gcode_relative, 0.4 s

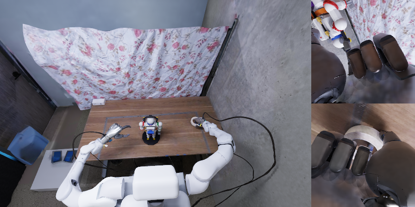R 629 -477 12, 3 -1 -100, -95 32 -3, 17, tips -42 -142 234, -43 -169 238, -20 -140 138, -1 -142 133, 16 -149 128. L 454 199 272, 43 -62 -66, 70 -23 68, 52, tips -90 132 214, -91 198 219, -43 152 124, -25 150 119, -8 162 111. Camera -118 13 1284, 65 -4 -76, -6 -100 1

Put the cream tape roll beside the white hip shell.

T1 G91 G1 X1.0 Y0.1 Z3.4 A0.1 B0.1 C-0.1 S0.0
T2 G91 G1 X0.0 Y0.0 Z0.0 A0.0 B0.0 C0.0 S54.4
